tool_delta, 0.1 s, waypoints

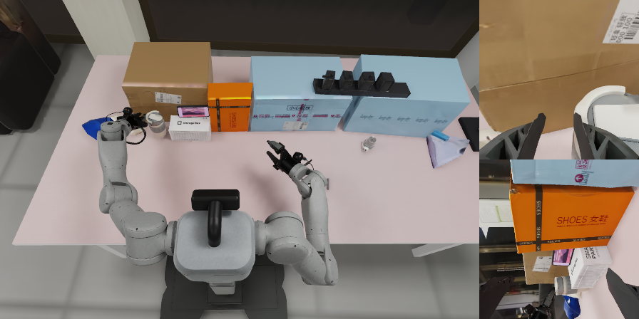R 153 1054 644, -61 19 77, 12 98 -15, 82. L -462 1121 868, 21 53 83, 97 0 -24, 29. Camera 1276, 2 88 48, 100 -2 0

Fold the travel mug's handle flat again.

R500499501500500500501 L509505496501500500501
